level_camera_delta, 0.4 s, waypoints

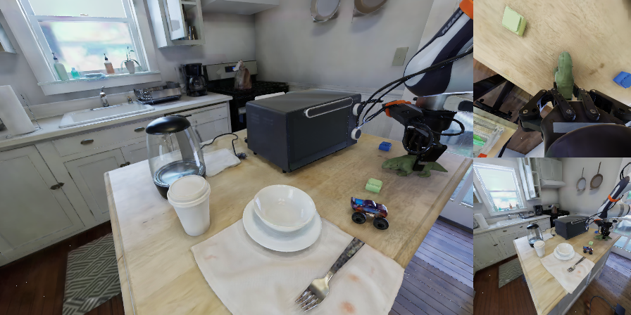R 509 319 496, 2 100 0, 25 -1 97, 41. Camera 351, -3 47 88, 100 7 0

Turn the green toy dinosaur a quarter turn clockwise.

R497504502500501502460
